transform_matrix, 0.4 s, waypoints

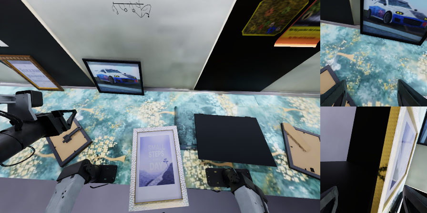R -144 -22 13, 78 27 -56, 51 22 83, 82. L 198 350 241, 78 7 -62, 15 -99 6, 63. Camera 64 1 553, 48 2 -88, 2 -100 -1
right matrix: -0.348 0.513 0.784 -0.144 0.937 0.223 0.270 -0.022 -0.036 0.829 -0.558 0.013; gripper: 0.082
left matrix: 0.609 0.145 0.779 0.198 0.139 -0.987 0.075 0.350 0.781 0.063 -0.622 0.241; gripper: 0.063

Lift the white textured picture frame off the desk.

right matrix: -0.346 0.533 0.773 -0.079 0.938 0.210 0.275 0.004 -0.015 0.820 -0.572 -0.007; gripper: 0.083
left matrix: 0.589 0.144 0.796 0.202 0.132 -0.988 0.081 0.350 0.798 0.058 -0.601 0.247; gripper: 0.062
